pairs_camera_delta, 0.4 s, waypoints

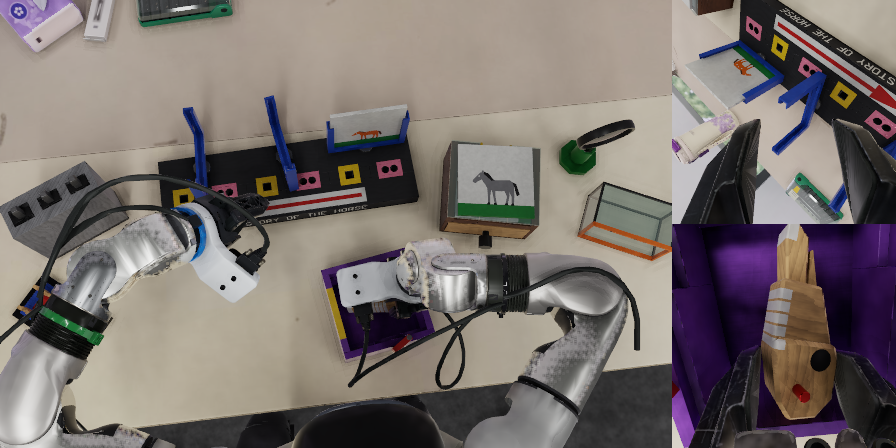R 78 99 918, -17 32 93, -16 -94 30, 38. L -102 -14 810, 51 -21 84, -67 51 54, 40. Camera 958, 0 -28 -96

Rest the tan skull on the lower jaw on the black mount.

R: position x=-4 y=-18 z=-48 rotation rx=+2.6 ry=-1.7 rz=-1.3 grip=-38 | L: position x=+9 y=+4 z=-3 rotation rx=-12.7 ry=+10.1 rz=-11.8 grip=+4
